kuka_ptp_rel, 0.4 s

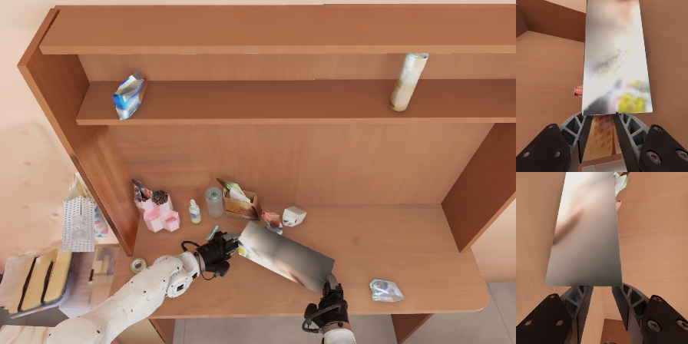R joints -98 -36 59 -122 -35 44 -7, 456 -226 108, 97 -1 -22, 22 -12 97, 26. L joints 20 -50 12 -72 11 -17 13, 595 42 103, 59 -76 -27, -26 14 -96, 27. Camera -1 -2 1178, 63 -1 -78, -1 -100 1

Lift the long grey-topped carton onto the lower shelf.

R: PTP_REL {A1 2.12, A2 9.75, A3 13.03, A4 -8.96, A5 7.61, A6 -4.71, A7 12.80}
R: GRIP(25.7)
L: PTP_REL {A1 -6.25, A2 11.73, A3 -5.68, A4 -20.54, A5 -5.93, A6 13.24, A7 -11.43}
L: GRIP(25.7)
